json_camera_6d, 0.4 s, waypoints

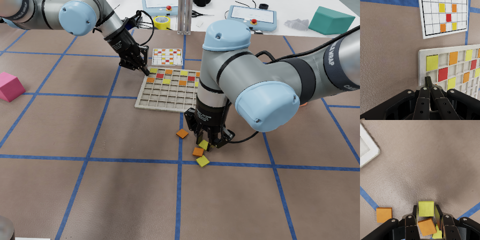R 68 64 597, -3 66 75, 76 50 -41, 33. L -122 -175 793, 51 61 60, 85 -27 -45, 0. Camera 500, 3 -67 -75
{"right": {"position": [0.068, 0.064, 0.597], "rotation": [0.645, -0.557, 0.524, 0.763, 0.500, -0.409], "gripper": 0.033}, "left": {"position": [-0.122, -0.175, 0.793], "rotation": [0.107, -0.744, 0.660, 0.851, -0.275, -0.448], "gripper": 0.000}}

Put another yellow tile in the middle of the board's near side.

{"right": {"position": [0.067, 0.063, 0.597], "rotation": [0.642, -0.557, 0.527, 0.766, 0.495, -0.410], "gripper": 0.000}, "left": {"position": [-0.122, -0.172, 0.795], "rotation": [0.106, -0.739, 0.665, 0.853, -0.276, -0.443], "gripper": 0.000}}
